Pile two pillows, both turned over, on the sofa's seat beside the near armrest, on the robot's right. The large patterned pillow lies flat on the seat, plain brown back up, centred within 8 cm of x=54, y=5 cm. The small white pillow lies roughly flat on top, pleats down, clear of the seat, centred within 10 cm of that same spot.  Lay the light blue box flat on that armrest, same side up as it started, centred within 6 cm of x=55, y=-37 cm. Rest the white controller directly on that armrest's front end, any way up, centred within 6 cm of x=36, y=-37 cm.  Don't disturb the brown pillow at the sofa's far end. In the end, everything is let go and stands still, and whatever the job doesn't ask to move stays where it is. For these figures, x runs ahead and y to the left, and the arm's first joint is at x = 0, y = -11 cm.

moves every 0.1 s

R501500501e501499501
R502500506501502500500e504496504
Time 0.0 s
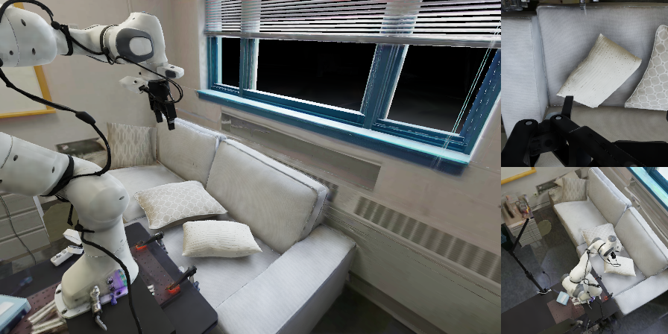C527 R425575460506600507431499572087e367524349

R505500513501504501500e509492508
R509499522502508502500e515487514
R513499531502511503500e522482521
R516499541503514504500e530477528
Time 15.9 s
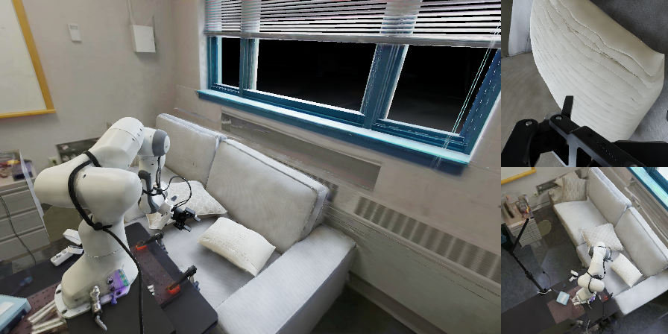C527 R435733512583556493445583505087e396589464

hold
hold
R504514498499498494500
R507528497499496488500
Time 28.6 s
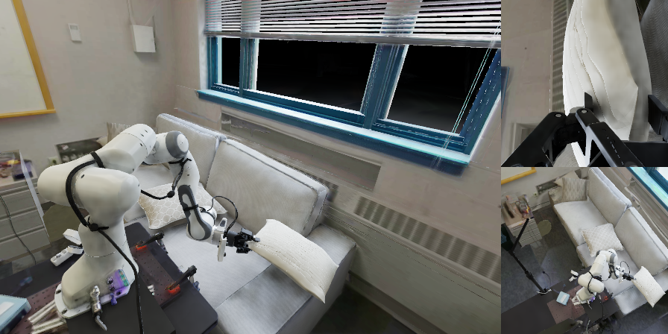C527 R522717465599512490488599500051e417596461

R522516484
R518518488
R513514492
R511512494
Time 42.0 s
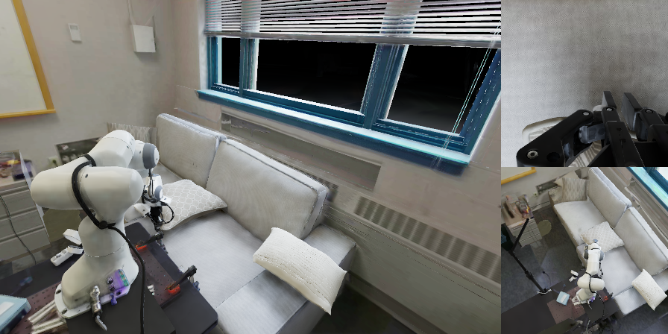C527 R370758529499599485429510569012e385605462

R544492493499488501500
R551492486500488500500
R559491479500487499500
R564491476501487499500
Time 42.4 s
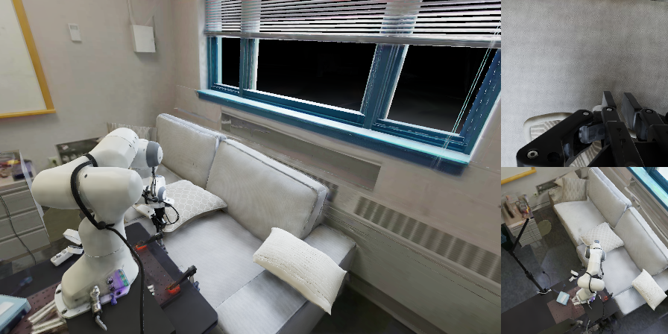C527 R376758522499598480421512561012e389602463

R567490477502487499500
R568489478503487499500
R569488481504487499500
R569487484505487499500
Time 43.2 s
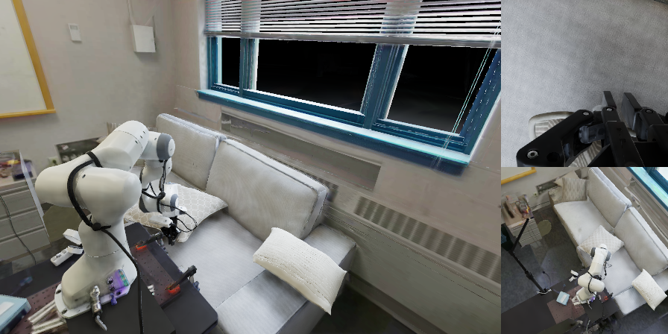C527 R401758501503596473410514540012e402593464

R534482488507492499500
R517479484508495499500
R506462487507496500500
R498447487505497500500
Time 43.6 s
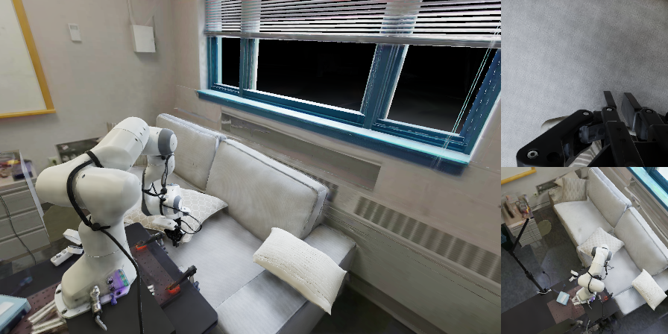C527 R407755497505597478408513538012e404587463

R495429490503497500500
R492416492503497501500
R489410496502498501511
R490430493501498501511
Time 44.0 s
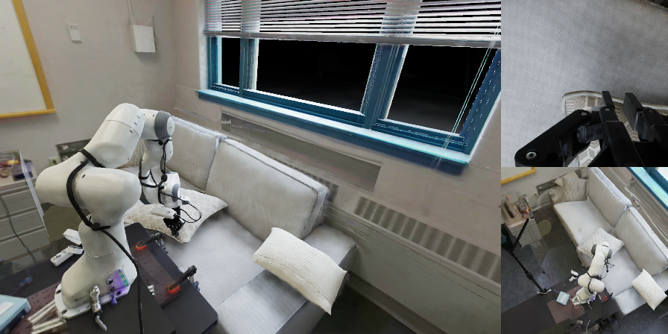C527 R407735499505598480408513538019e404570460

R487432494500498501508
R481434501500498501532
R477430509500498501532
R473425518500498501540
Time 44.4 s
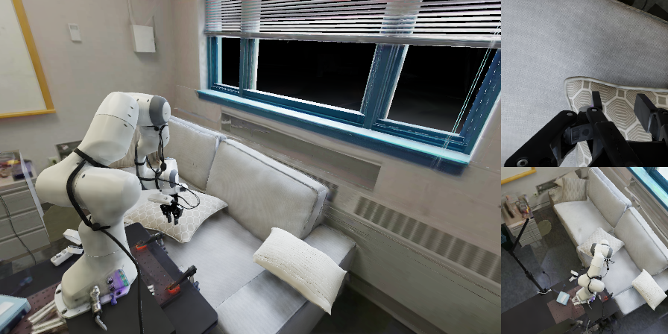C527 R404718503505598480408512537040e403556455

R471423523500499500540
R477443514500500500540
R484466505500500500533
R491486497500500501523
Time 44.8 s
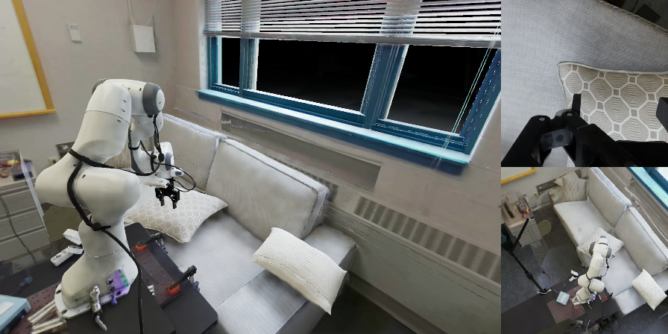C527 R399701510506598480407513536077e401545449

R495498493500500501514
R495501492500501501505
R496500494
R496499496
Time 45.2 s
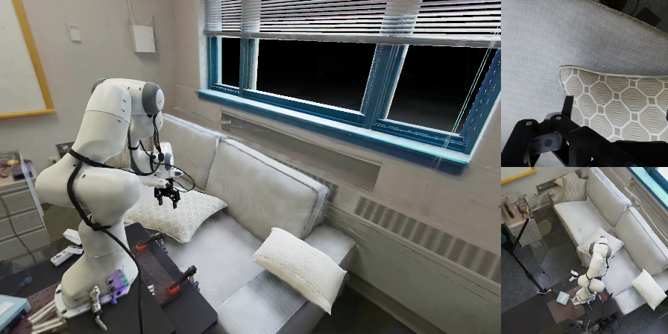C527 R398702508506598479408513536086e401545449

R496498499
R498498500
R500497501
R501497501
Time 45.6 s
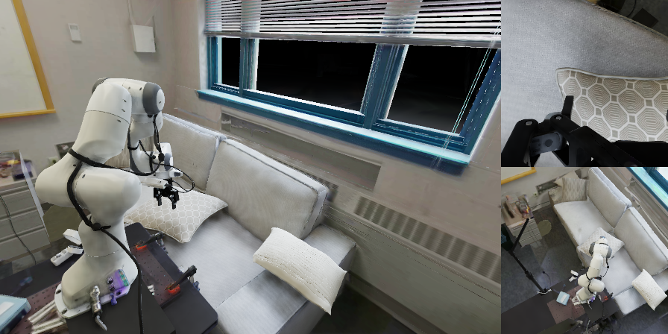C527 R397702508505598480408512537086e401545449

R501498501
hold
hold
hold
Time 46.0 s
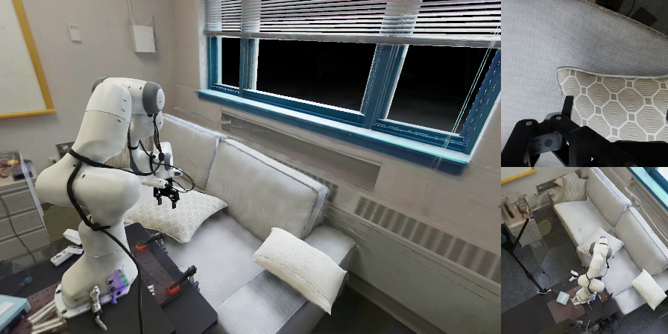C527 R397701508505598480408512537086e401544448

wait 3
R499501503e499502501
R492503508501502499500e495504503
R481505517504506499500e489508506
R468509528506510498500e482514510
R454513537508514498500e473521514
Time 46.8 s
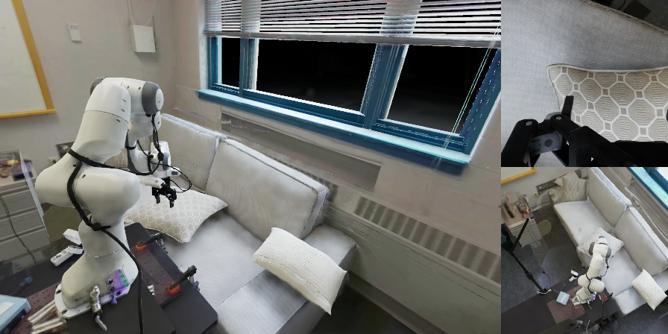C527 R392701511504599485410510543086e399545449

R441518545509517498500e465528517
R430523549510520499500e459534519
R423526551511523500500e453539519
R418528550511524502500e449543517
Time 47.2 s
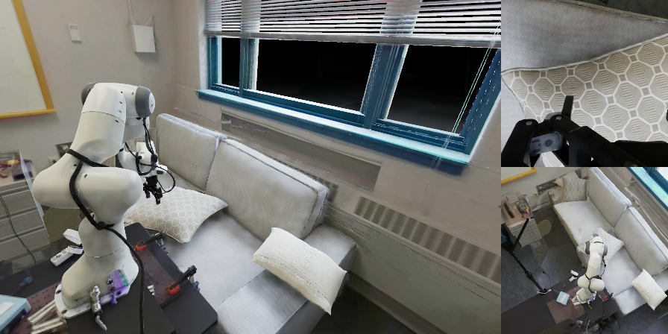C527 R371703523502600495421504561086e389550451

R414528547512525503500e446545514
R412527544511525504500e445546510
R411526538511525505500e446546506
R413524533510524506500e447545502
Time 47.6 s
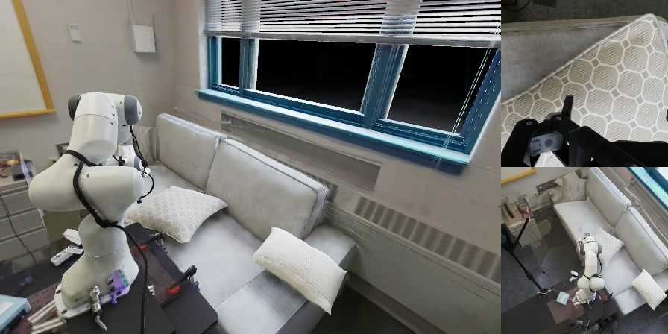C527 R343707532496600507438492578086e375559453

R418523527509522506500e451544499
R427521522508519506500e455541497
R437519518507516505500e462537496
R451517516506513504500e469533496
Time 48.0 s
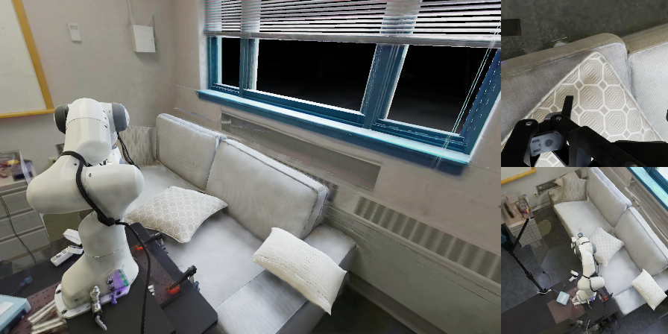C527 R320710535491598515454482587086e364567452

R468515514504509503500e477527497
R484513512503506501500e485521499
R495511511502503500500
R499510510
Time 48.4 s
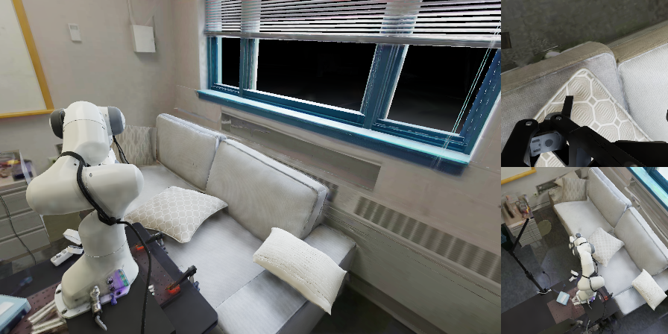C527 R314711536489598518460479589086e361570451

R500509509
R499509507
R499510506
R499510505
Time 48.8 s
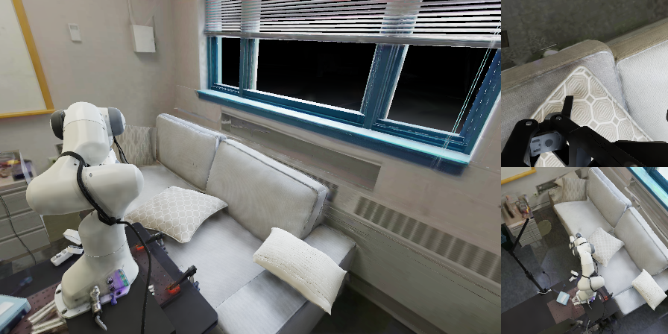C527 R315712538489598518460479589086e361571452

R498508503
R497504502
R498500501
R499498500
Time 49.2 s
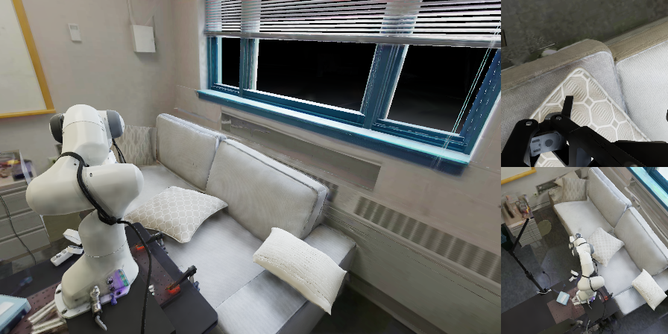C527 R314714538490598519460478589086e359573452

R501498500
R502498499
R502499498
R502499498
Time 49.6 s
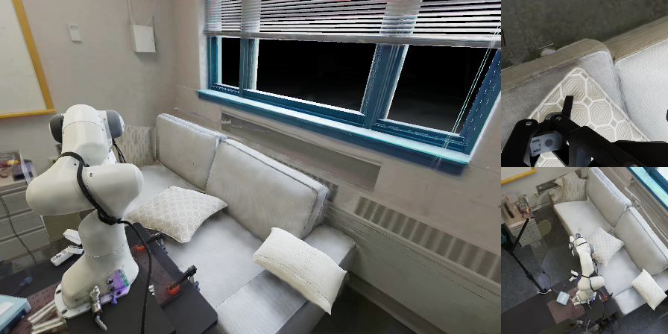C527 R314714539490598519460478589086e359573451

R501499497
R501499497
R501499497
R502499497
R502499497
R502499497
R502499497
R501499498
R501498498
R501498499
R501498499
R500498499
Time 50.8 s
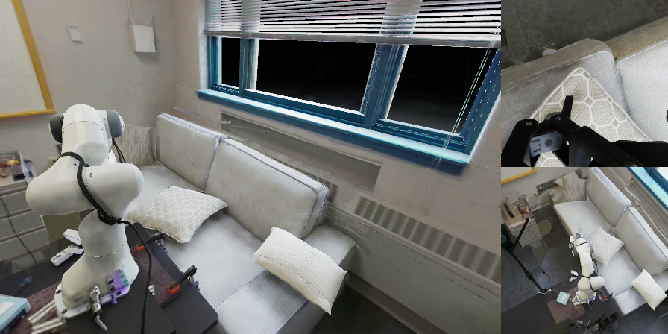C527 R314714538490598519460479589086e359573451

hold
hold
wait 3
R500515500
R500530500
